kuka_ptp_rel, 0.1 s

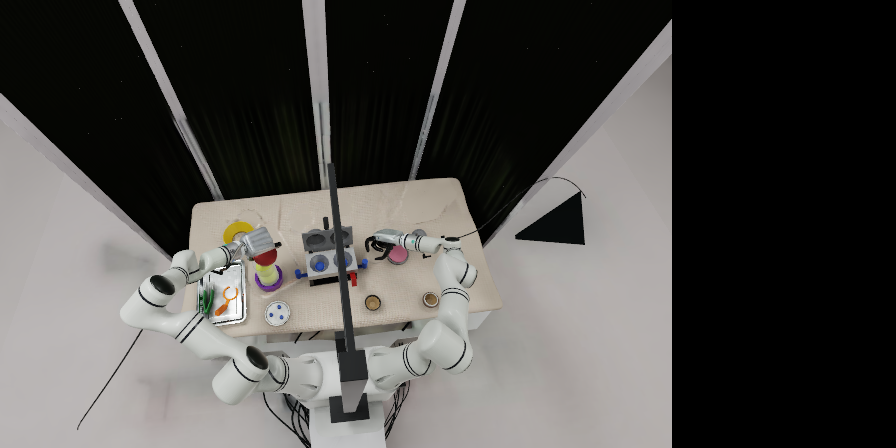R joints 57 -96 -19 -24 -115 61 90, 446 -151 66, -46 70 -55, 82 56 2, 36, tips -17 87 123, -34 117 149, -43 76 115, -55 77 96, -72 81 90. L joints -56 -44 -2 -89 127 38 -17, 428 239 204, 1 -2 -100, 41 -91 2, 82, tips 14 72 137, 29 139 154, 28 82 89, 43 83 79, 60 85 70. Camera -151 24 1340, 51 -3 -86, -9 -100 -2

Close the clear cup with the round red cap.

R: GRIP(41.2)
L: PTP_REL {A1 1.10, A2 -0.63, A3 -0.29, A4 -0.02, A5 -0.23, A6 0.06, A7 1.79}
L: GRIP(65.0)
